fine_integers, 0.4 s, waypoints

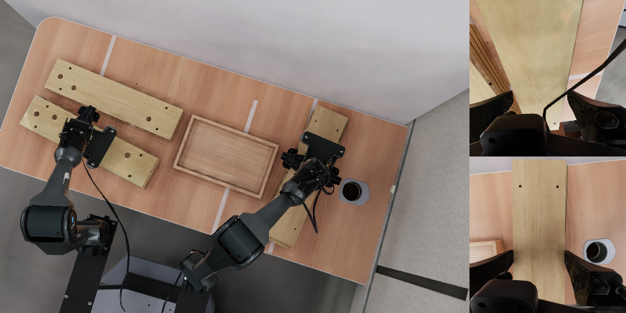R 361 -335 60, 23 -2 -97, -10 -100 0, 91. L 229 283 60, 3 29 -96, -99 13 1, 99. Camera 137 -197 1521, 12 4 -99, 33 -94 0
36098,-33504,6015,31032,-1502,3637,9125,22862,28333,6023,-19128,21924,3003,9899

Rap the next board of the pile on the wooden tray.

36226,-33487,8959,30965,-1448,3779,5086,22982,28289,8700,-19362,21861,2969,9980
